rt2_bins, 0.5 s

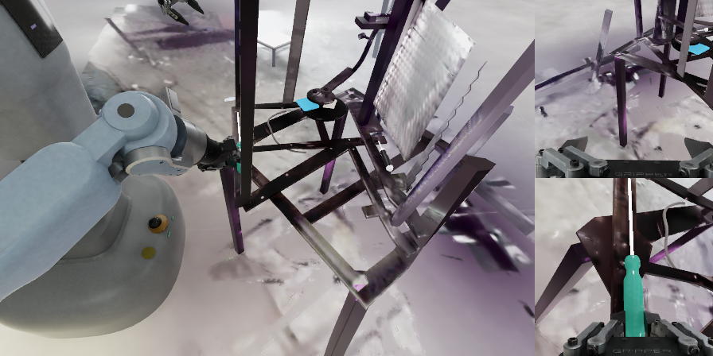R 428 -60 577, 41 52 -75, 87 3 49, 19. L 301 454 722, 77 -29 -57, -36 -93 -2, 102. Camera 461 -521 1026, 5 67 -74, 100 -7 0

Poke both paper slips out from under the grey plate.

0 118 129 144 143 135 122 255 132 106 124 117 125 124 17
